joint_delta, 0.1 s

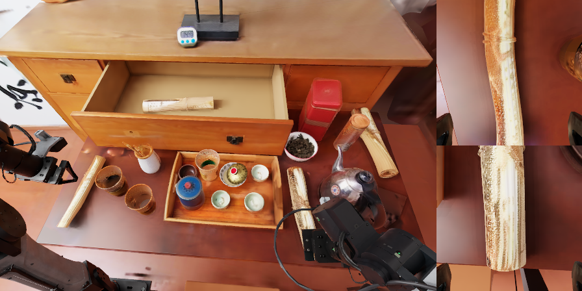R joints 36 50 38 -63 11 30, 150 -239 82, 32 0 -95, 7 -100 2, 88. L joints 41 104 86 -71 13 47, 282 504 102, 17 -16 -97, -12 -98 14, 88. Camera 13 -1 698, 56 6 -83, 6 -100 -3

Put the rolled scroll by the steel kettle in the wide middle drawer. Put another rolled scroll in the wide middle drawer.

R473517469569489471501 L502506451548492468493
